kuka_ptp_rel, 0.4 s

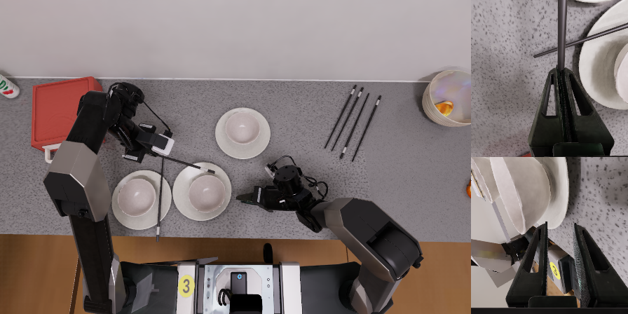R joints 37 114 -37 -36 36 63, 253 -14 58, 7 83 -56, -17 -54 -82, 21. L joints -8 131 -126 84 -13 100, 375 243 118, -11 -23 -97, -96 29 4, 5. Camera 151 11 843, 28 0 -96, 1 -100 1

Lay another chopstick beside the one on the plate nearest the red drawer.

R: PTP_REL {A1 9.56, A2 1.28, A3 -28.83, A4 43.71, A5 -20.07, A6 2.87}
R: GRIP(22.0)
L: PTP_REL {A1 -5.90, A2 -1.19, A3 5.86, A4 1.52, A5 7.78, A6 31.48}
L: GRIP(0.0)
